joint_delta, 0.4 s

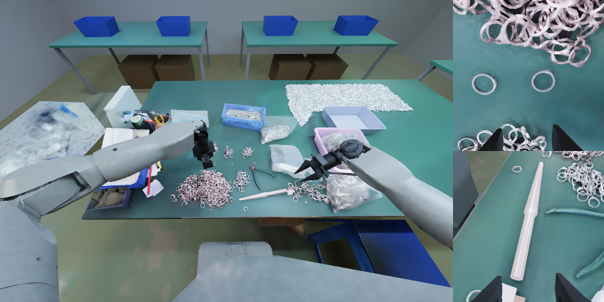R joints -7 -63 22 103 -26 4 84, 409 -261 118, -28 78 -56, 94 33 0, 36. L joints 62 49 -82 -100 -25 -20 79, 540 167 57, 0 0 -100, -30 95 0, 32. Torso joints -380. Base. Camera 160 59 671, 57 0 -82, -1 -100 0

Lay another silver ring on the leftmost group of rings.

R500500500500500500500499 L494511496483490494493501 B500500500
